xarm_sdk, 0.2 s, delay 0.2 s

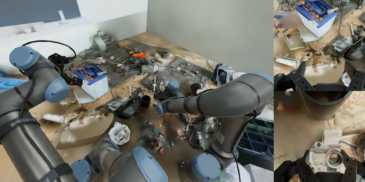R 497 -191 21, 12 17 -98, 92 -40 4, 73. L 381 369 418, 49 -1 -87, -1 -100 0, 88. Camera -119 43 894, 68 -4 -73, -5 -100 1
right.set_servo_cartesian([497.5, -190.8, 21.1, 177.7, -12.0, 66.8])
right.set_gripper_position(710)
left.set_servo_cartesian([380.7, 369.0, 418.4, 179.8, -29.2, -0.4])
left.set_gripper_position(850)

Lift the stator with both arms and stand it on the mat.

right.set_servo_cartesian([496.2, -191.2, 18.9, 177.6, -12.1, 66.9])
right.set_gripper_position(850)
